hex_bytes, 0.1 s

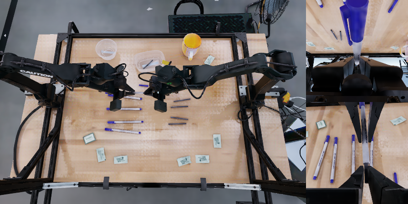R -29 816 305, -77 64 2, 3 0 100, 4. L -92 818 307, 76 65 -1, 2 0 100, 8. Camera 972, -1 95 31, 100 1 0

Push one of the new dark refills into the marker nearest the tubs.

7FD7FE7FC800800800C11800800800800800800FFF
